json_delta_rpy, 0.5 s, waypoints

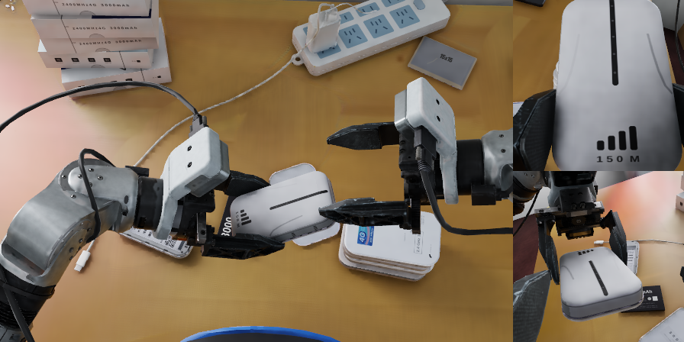R 291 -53 208, 5 96 -29, 96 -13 -26, 79. L 265 7 159, 4 -95 -31, -96 -12 27, 64. Camera 42 8 739, 42 2 -91, 4 -100 0

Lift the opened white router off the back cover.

{"right": {"position": {"x": -9.7, "y": 10.8, "z": -5.8}, "rotation": {"roll": -8.9, "pitch": -5.7, "yaw": 4.2}, "grip": 0.98}, "left": {"position": {"x": 3.9, "y": 5.4, "z": 0.3}, "rotation": {"roll": 9.2, "pitch": -5.8, "yaw": -4.1}, "grip": 0.59}}
